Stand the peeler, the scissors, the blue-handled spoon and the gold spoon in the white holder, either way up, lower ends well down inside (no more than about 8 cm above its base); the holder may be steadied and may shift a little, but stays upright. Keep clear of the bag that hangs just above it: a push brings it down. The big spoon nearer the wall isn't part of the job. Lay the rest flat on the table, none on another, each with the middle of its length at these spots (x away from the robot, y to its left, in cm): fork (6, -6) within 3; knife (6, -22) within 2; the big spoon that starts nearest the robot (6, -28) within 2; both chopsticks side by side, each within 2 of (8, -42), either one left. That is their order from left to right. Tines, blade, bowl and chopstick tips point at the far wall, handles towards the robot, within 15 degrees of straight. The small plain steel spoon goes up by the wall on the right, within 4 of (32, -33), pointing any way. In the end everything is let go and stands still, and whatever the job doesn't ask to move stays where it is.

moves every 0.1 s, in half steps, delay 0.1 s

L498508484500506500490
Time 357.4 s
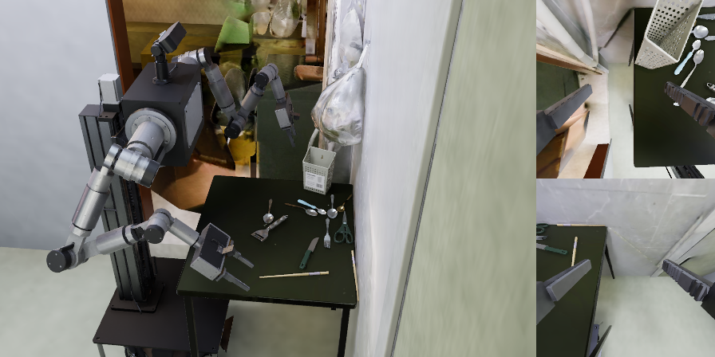C534 R488784540578562489488496401092e363762541 L530783738530595494490497401092e471768753

R498506502 L494520464502512502490
R498506502 L489534437504520502473
L487546415504528502476
L485556399504534504460
L486560389506538503467
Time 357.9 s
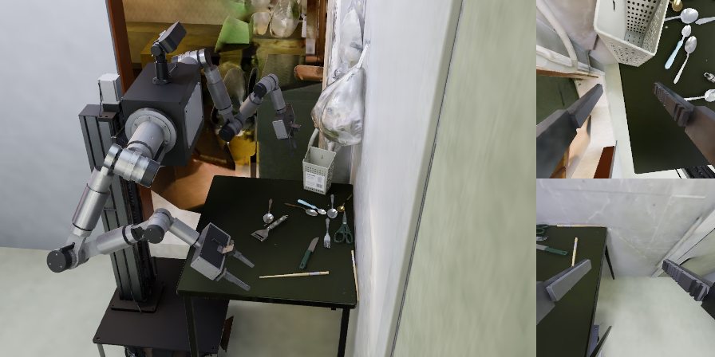C534 R488784540578562489488496401092e363763541 L528792720527596491470500405053e469770749

L498562390506538499479
L512562394508538497492
L522558407508536495500
L529554418508534495500
L524540441508524495500
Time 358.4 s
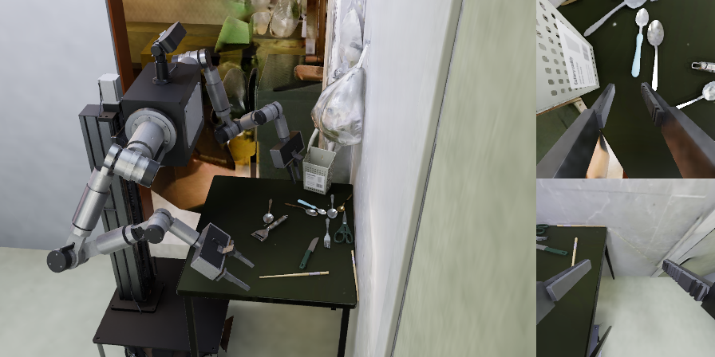C534 R488784540578562489488496401092e363763541 L533809694526596490440508420034e469770744

L513526458504516496500
L504514479502510500500
L497502492
L496500496
L496502496
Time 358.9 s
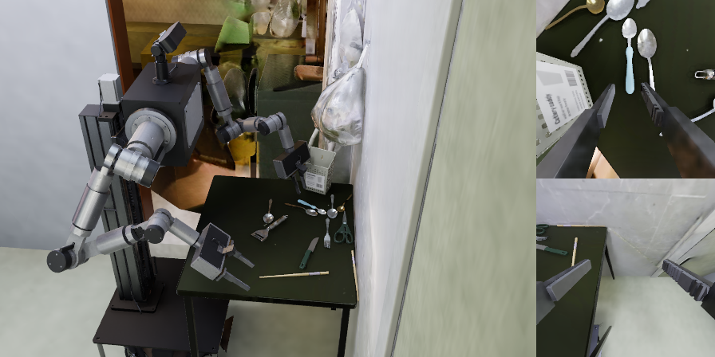C534 R488784540578562489488496401092e363763541 L536812690528596490435511425033e471769742

L496502496
L496502496
L496502498
hold
L501518494
L507536487
L509552491
L512562497
L506548501
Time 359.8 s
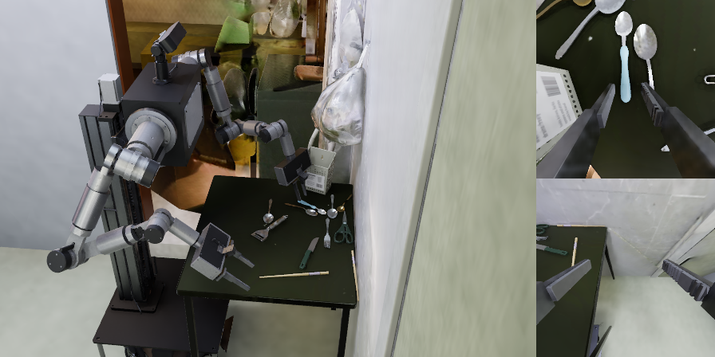C534 R488784540578562489488496401092e363763541 L537822687527596489434510425033e469770741

L502530502
L502514500
hold
L500500500500502502467
L500500500500502502467
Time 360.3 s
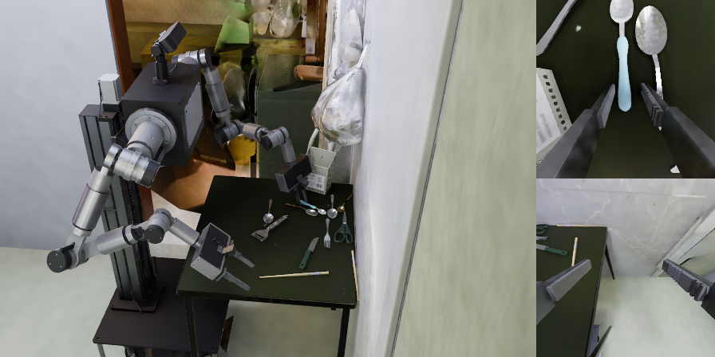C534 R488784540578562489488496401092e363763541 L537826686526596488433509426022e468771742

L498500502500500500478
L500500502500500500485
L500500500500500500485
L500500500500500500485
L498482498
L495462494
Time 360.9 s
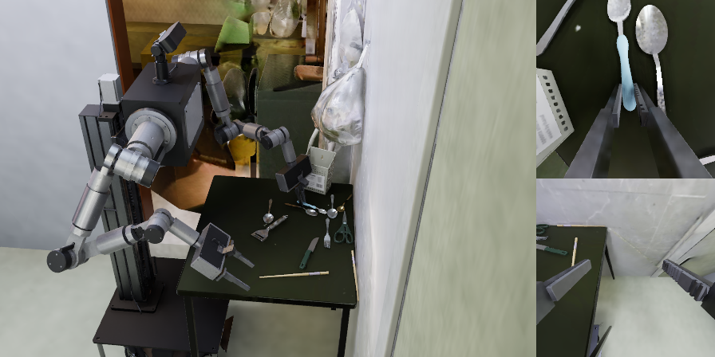C534 R488784540578562489488496401092e363763541 L537825688526596490434510426015e469770742

L493458489
L490460485
L493478491
L498496498
L500500500
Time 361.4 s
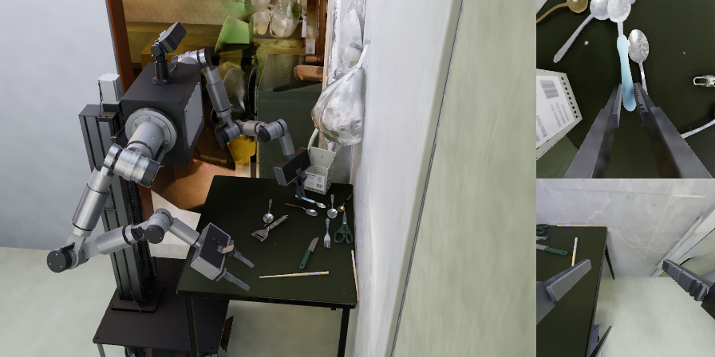C534 R488784540578562489488496401092e363763541 L535817685526596489433510426015e470769740

hold
L500492498503508494490
L498484498507518487490
L498472498514532478490
L496462498521542472490
L496452498526550465490
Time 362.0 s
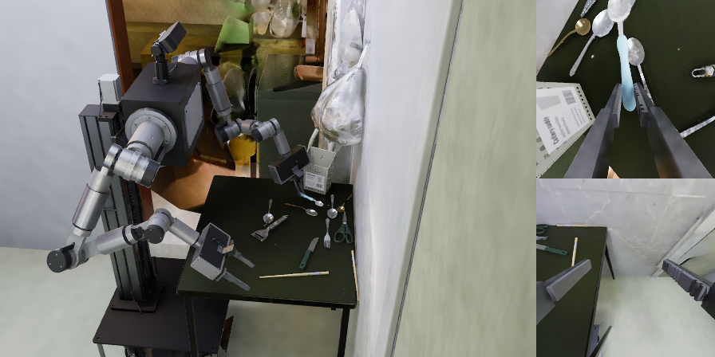C534 R488784540578562489488496401092e363763541 L535811684539592491421528445015e470769744

L496446498530554460490
L496446500534554460490e490506517
L496444500538552460490e481510508
L494444501540548461490
L496442504544546461490
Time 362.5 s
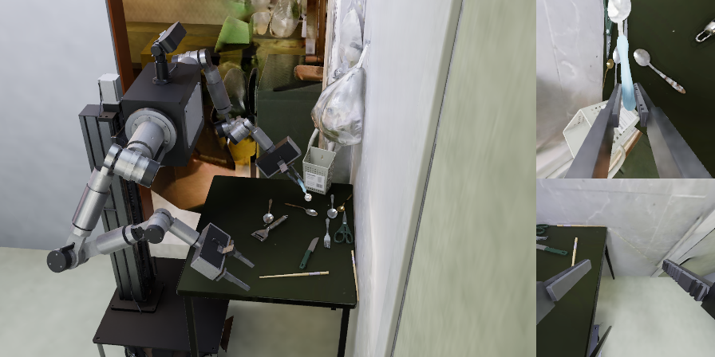C534 R488784540578562489488496401092e363763541 L534795684567574493427568505015e466771749

L493444513546542463490e397544479
L492446519548538462490e397536493
L493448527550534462490
L496448533554532462490
L498450534558528463490e429510530
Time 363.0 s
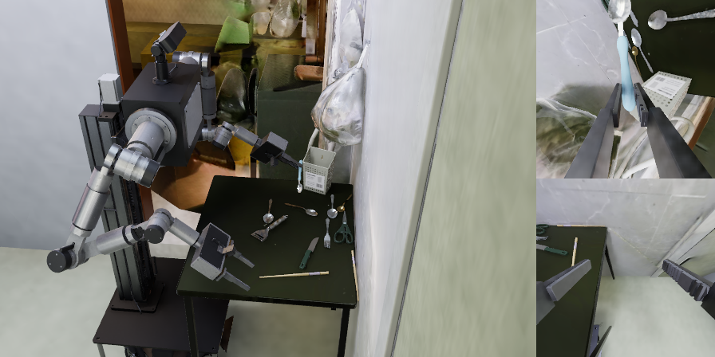C534 R488784540578562489488496401092e363763541 L533780690588548494466570563015e446778751

L498450534560524463490e440504539
L498450536560520463490
L498450538562518463490
L505450544563516465490e490484572
L511452549563514467490e497478581
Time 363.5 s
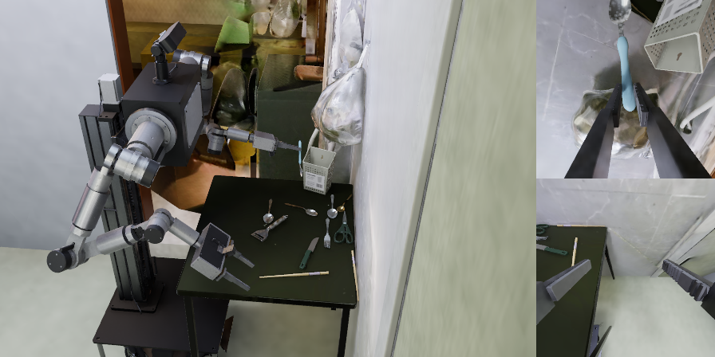C534 R488784540578562489488496401092e363763541 L533765700598518495500525597015e438777766

L523466560550512476490
L532478567537512486490
L531506559526510499490e497460579
L529530547517508508490e480472553
L531550527512508515490
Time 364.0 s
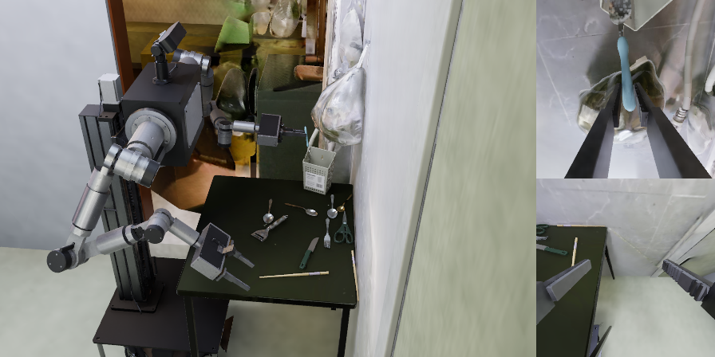C534 R488784540578562489488496401092e363763541 L541763715599510489512492599015e440768786

L536558514510508519490
L538558502508508521490e523492506
L538558494509506523490e525500493
L531554492509506523490
L527548493508506521490
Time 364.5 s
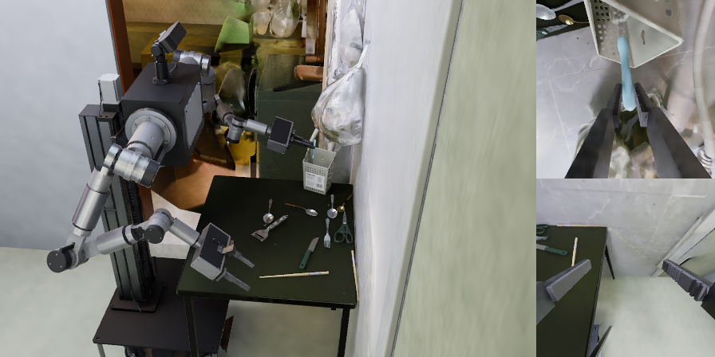C534 R488784540578562489488496401092e363763541 L550779716593532484521486597015e446765790

L524546495508504521490e533500486
L522544496510502521490e530504481
L520542496510502519490
L520538496510502519490
L514526498508500513490
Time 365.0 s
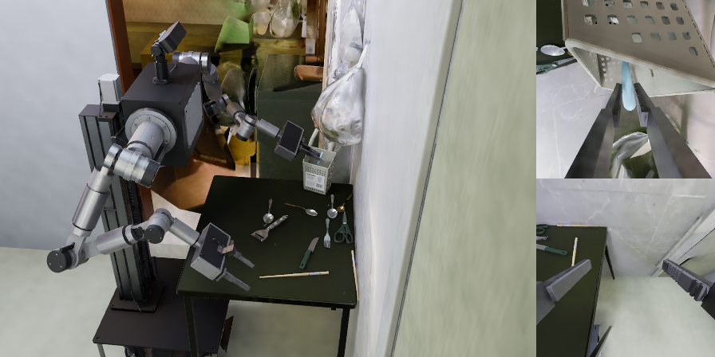C534 R488784540578562489488496401092e363763541 L556792715585551487527481594015e455764787

L510516499503500510490e508510477
L506508499e496512482
hold
hold
hold
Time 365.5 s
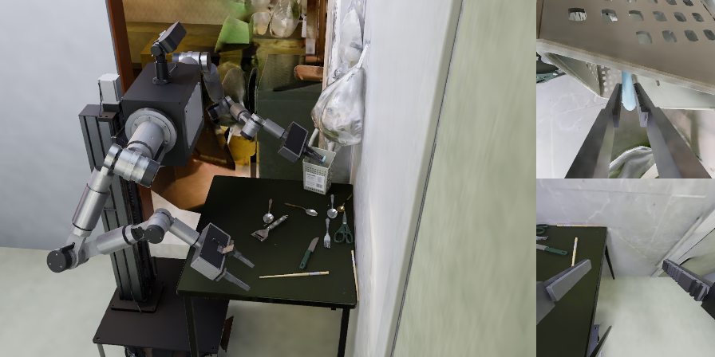C534 R488784540578562489488496401092e363763541 L558793715583555487528481594015e458764784

L500500500500500500515
L500500500500500500515
L500500500500500500510
hold
hold
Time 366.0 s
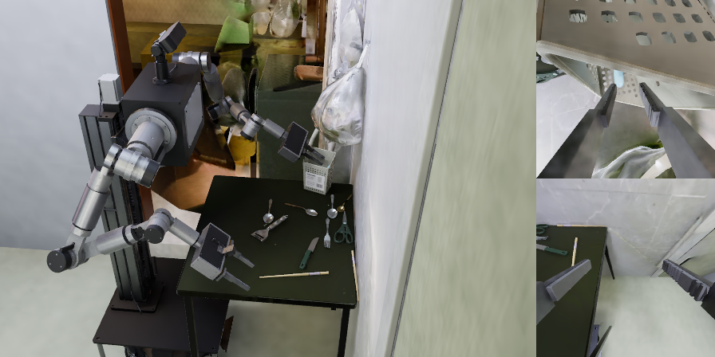C534 R488784540578562489488496401092e363763541 L558793715583555487528481594029e457765784

hold
L484488502
L468476504
L471460489496492500500
L477446474492486499500e496538430
L492456451480478502500e500550391
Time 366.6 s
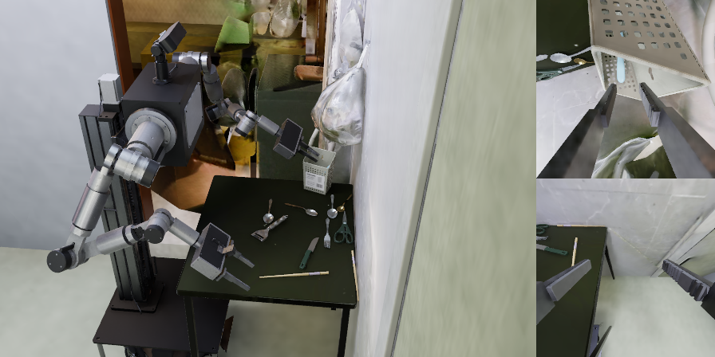C534 R488784540578562489488496401092e363763541 L552785713583555490523483596029e457768775

L507474437473470507500
L522506425463458512500
L531532420455448515500
L536550428456442517495
L540560439458438519495
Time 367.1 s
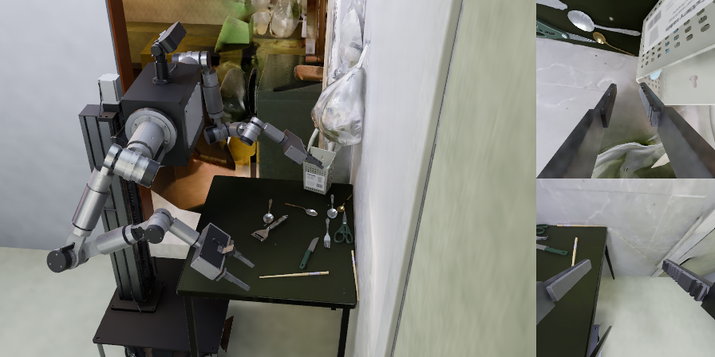C534 R488784540578562489488496401092e363763541 L557791694576564505478519596027e459773740

L543564455460436517500
L549566466463434514500
L543560471469440511500
L537552472473446511500
L528538479481460508500
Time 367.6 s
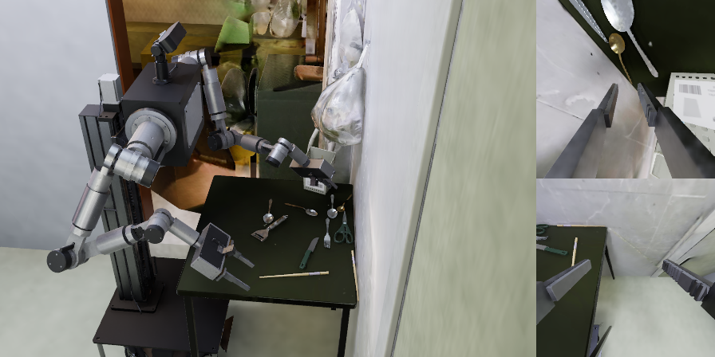C534 R488784540578562489488496401092e363763541 L568810686558578523426539555025e466764712

L522520481488474503500
L511510493494488501500e526480495
L504498498e511498507
hold
hold
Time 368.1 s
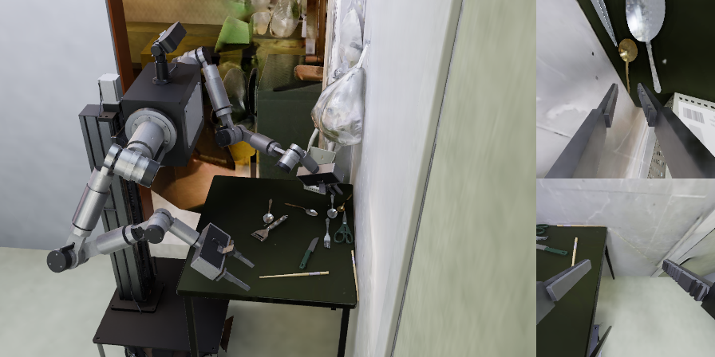C534 R488784540578562489488496401092e363763541 L571812684555580524420541544025e474756707

hold
L510514503
L521530508500498502500
L531542511
L537550510
L527538503
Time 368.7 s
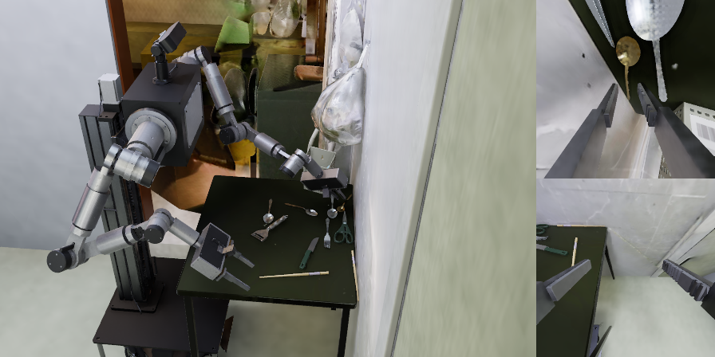C534 R488784540578562489488496401092e363763541 L577822686554581525419540544025e477753707

L514522496
L508512497500500500488
L504506500500500500488
L502502500500500500494
hold
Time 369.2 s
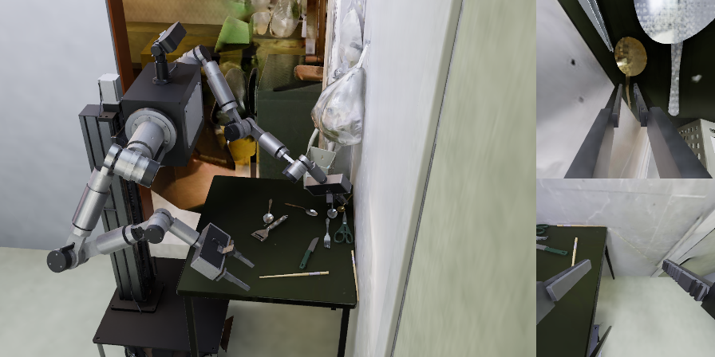C534 R488784540578562489488496401092e363763541 L579825685554580525420540544015e481749707

L500500498500500500485
L500500500500500500486
L500500500500500500490
L500500500500500500490
L500500500500500500490
L496482500
L494462501
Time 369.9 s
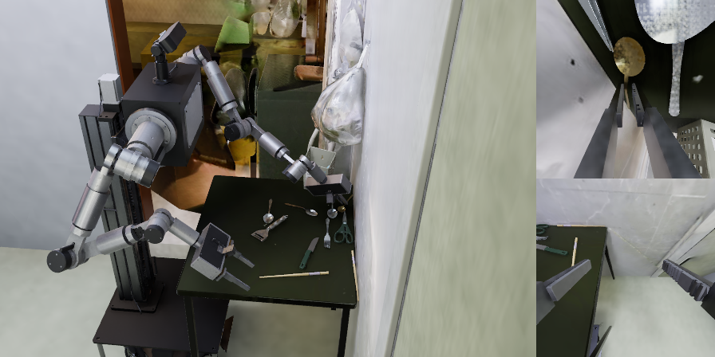C534 R488784540578562489488496401092e363763541 L579823685554581525420540544011e481750707

L486460502e491518513
L480462502e490520515
L488482501
hold
hold
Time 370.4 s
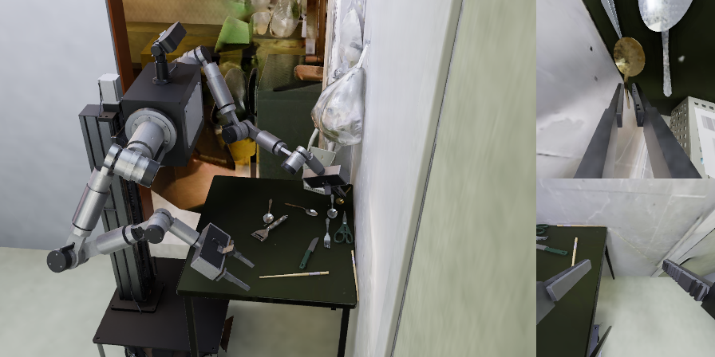C534 R488784540578562489488496401092e363763541 L576816685554580525419540543011e477754709

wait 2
L490494497491494495490
L481486494483486490490
L465478490472478483490
L452466483461472476490
L442460482451466473490
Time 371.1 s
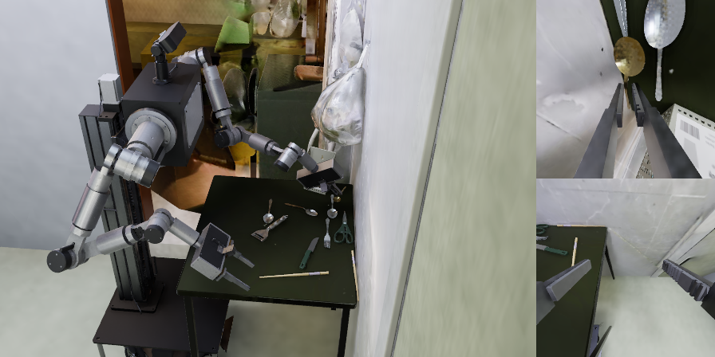C534 R488784540578562489488496401092e363763541 L569810682561577516421558519011e466762711

L440450483445462472490
L441450491445464474490e407542512
L443450496447466476490e411534518
L446446518445464474490
L450438536443462472490
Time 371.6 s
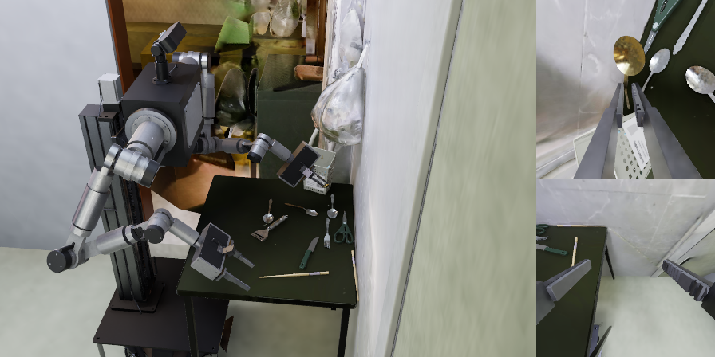C534 R488784540578562489488496401092e363763541 L555794681578563503444570456011e440773714

L449438548443466472490
L451436552441468472490
L452436558439470475490
L451432562437472473490e404498543
L458442571443476474490e413496552
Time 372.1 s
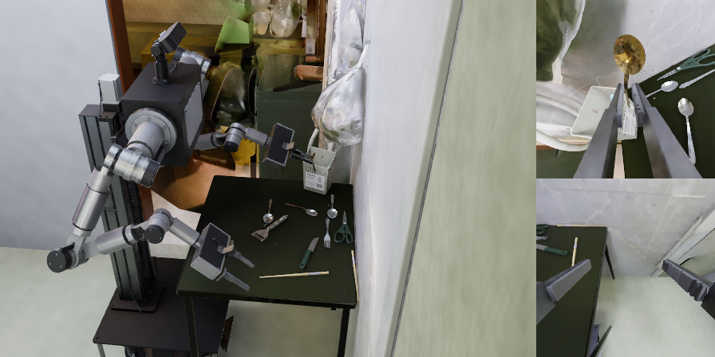C534 R488784540578562489488496401092e363763541 L542775696592539499482538409010e415776721

L466452576451482477490
L489486568471488493490
L511520559489492505490
L522534538491496513490
L527542521494502521490
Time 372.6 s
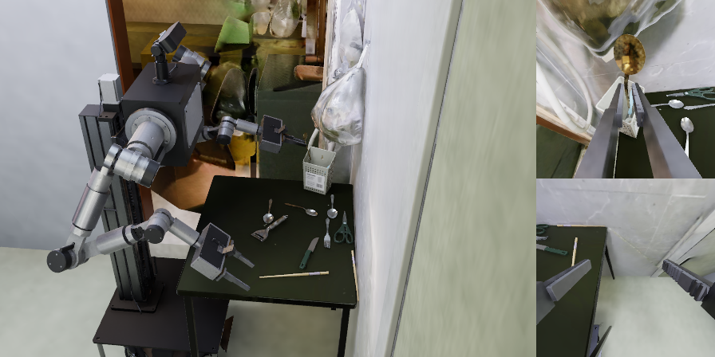C534 R488784540578562489488496401092e363763541 L540774713593536500495514401010e407776730

L527538511494502521490
L529534505494502521490
L528534503494502521490e570512512
L527532503494502519490e568508515
L525530503496504519490
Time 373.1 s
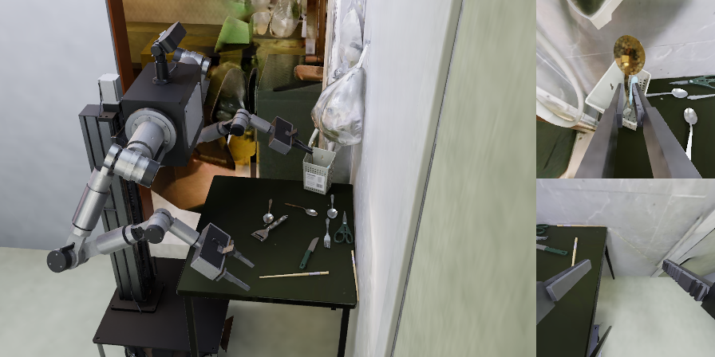C534 R488784540578562489488496401092e363763541 L548784715584554496491507401010e424779732

L522528502498502516490
L522526502498502514490
L520526502498502516490
L518526500498502516490
L518526498498502516490
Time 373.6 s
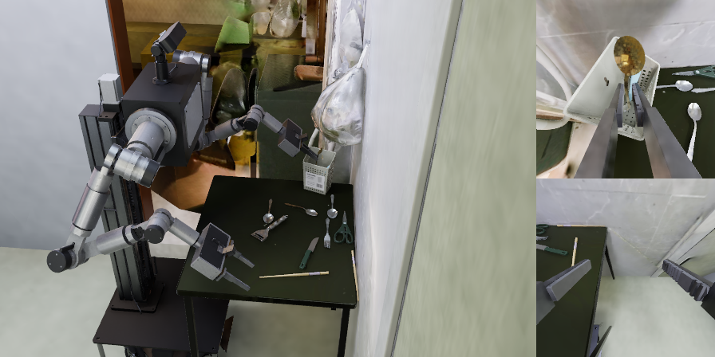C534 R488784540578562489488496401092e363763541 L553792716574567493488503401010e438779733

L516526498498502516490
L516524496498502514490
L518524496500502514490
L518524498500502514490
L514518498499502510490
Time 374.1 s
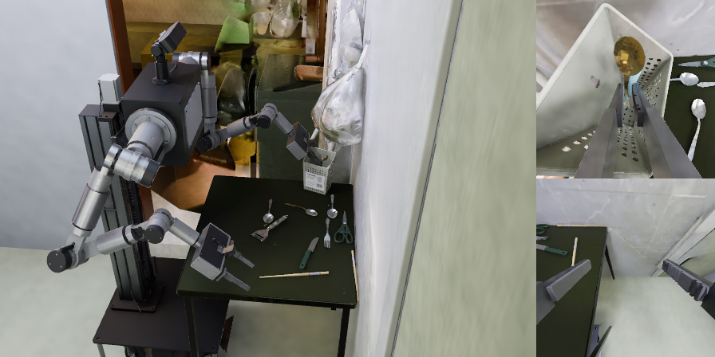C534 R488784540578562489488496401092e363763541 L557800715563577491486500401010e448777733

L508512499499502508490
L504506500
hold
hold
hold
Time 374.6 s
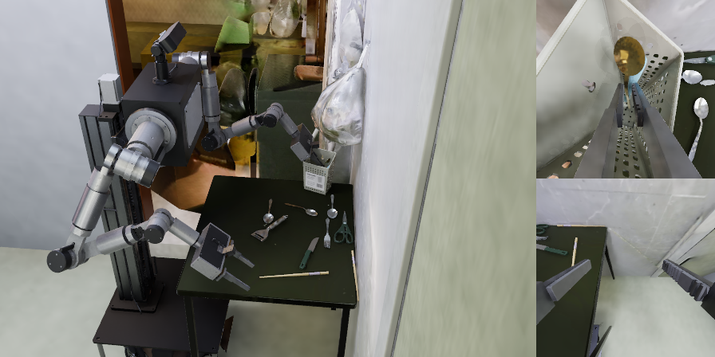C534 R488784540578562489488496401092e363763541 L558802715560579490485499401010e452776734

L500498500500500500515
L500500500500500500515
L500500500500500500509
hold
hold
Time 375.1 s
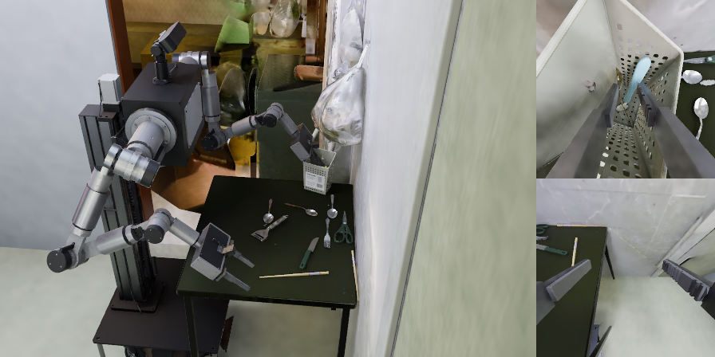C534 R488784540578562489488496401092e363763541 L558802715560579490485499401024e452776734

hold
L490486503
L478472504
L460454502498498496500
L444442502495494494500
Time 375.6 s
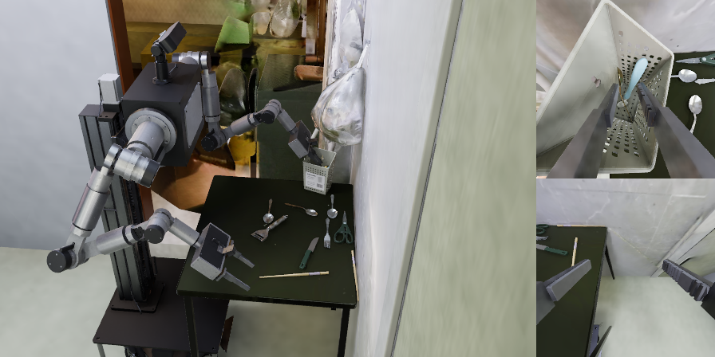C534 R488784540578562489488496401092e363763541 L553795715561578489485498401024e452776731

L442446484494490503500
L444448464493488507500
L456474449489484513500
L466500443488480521500
L464530428486472534505
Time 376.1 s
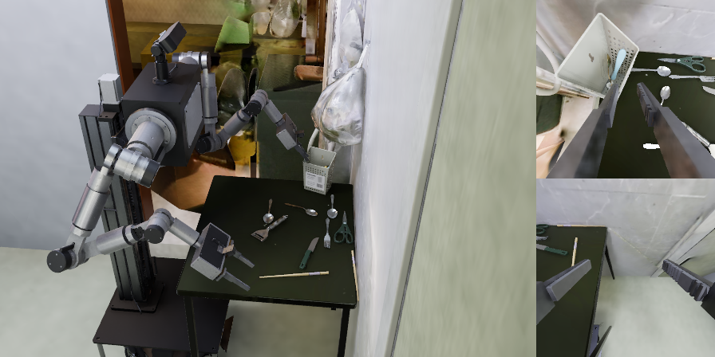C534 R488784540578562489488496401092e363763541 L539787706554583491500489401024e451772717

L462554414483464542505
L455560406483458546506
L449560405483456550500e524458445
L447556403485456550500e532460462
Re498500500 L470528449495478527500e520480484
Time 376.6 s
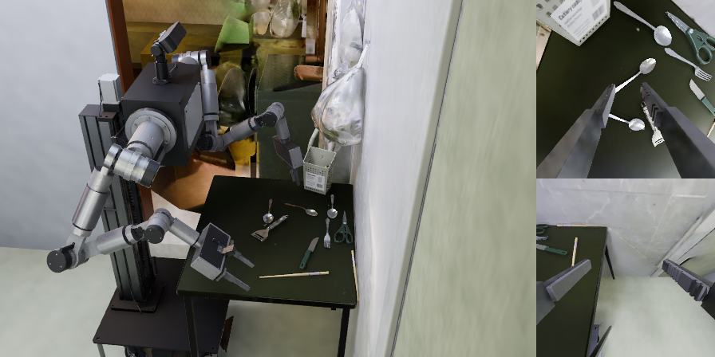C534 R488784540578562489488496401092e363763541 L527803681516598492547486413032e455762700

Re498500500 L494500487e513502511
L475524456494478523500
Re500500500 L475524456494480523500e515486490
L475516453494482521500e520486496
Re500500500 L483516470498484516500e516492500
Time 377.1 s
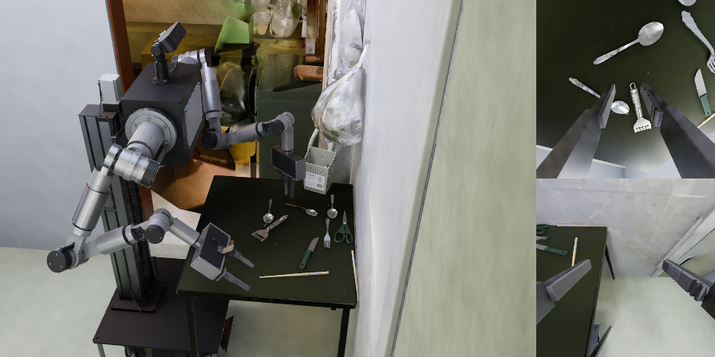C534 R488784540578562489488496401092e363763541 L520808671500599490562492422032e459758697

Re500500500 L497502490e511504513
L482516468498484516500
L473522453495478525500
L479514458496484519500e522488502
L490506479499492508500e515500512
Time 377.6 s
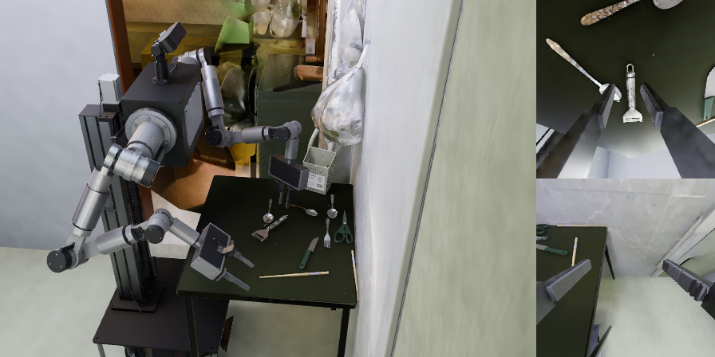C534 R488784540578562489488496401092e363763541 L516812662487598486573500431032e463755696

hold
hold
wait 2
L500518498
L500538496498498500500
L498554496
